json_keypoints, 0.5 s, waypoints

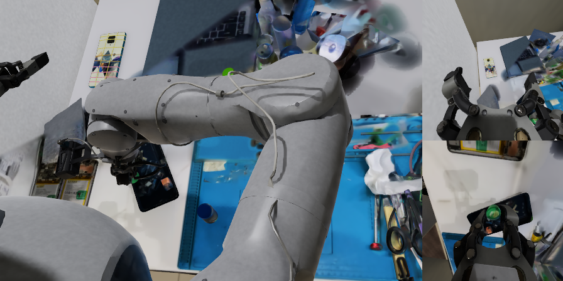R 300 104 52, -6 36 -93, 99 15 -1, 31. L 459 260 273, 93 -17 -34, -17 -99 3, 121. Camera 16 -337 820, 40 30 -86, 13 -95 -27
{"right": {"points": [307.7, 61.5, 163.8, 274.9, 100.6, 52.3, 324.9, 108.1, 51.7]}, "left": {"points": [347.8, 279.6, 313.7, 447.1, 190.4, 274.8, 470.6, 329.0, 271.1]}}

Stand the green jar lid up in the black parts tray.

{"right": {"points": [322.8, 56.2, 168.9, 297.9, 98.6, 57.5, 338.2, 102.5, 57.4]}, "left": {"points": [347.8, 279.6, 313.7, 447.2, 190.5, 274.7, 470.6, 329.1, 271.0]}}
